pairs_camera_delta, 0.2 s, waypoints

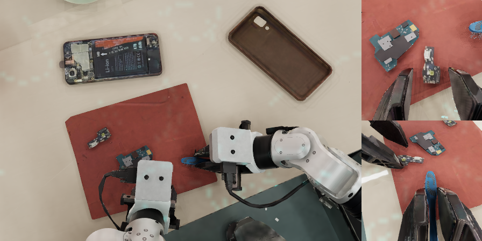R 31 62 914, -84 14 53, 1 -96 28, 11. L -38 103 918, 9 -39 92, 99 13 -4, 35. Camera 933, 0 -26 -97

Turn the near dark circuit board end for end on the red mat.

R: position x=+0 y=+0 z=+0 rotation rx=+0.1 ry=+0.0 rz=+0.0 grip=-11 | L: position x=+0 y=-4 z=-3 rotation rx=+1.1 ry=-0.2 rz=+0.0 grip=+1
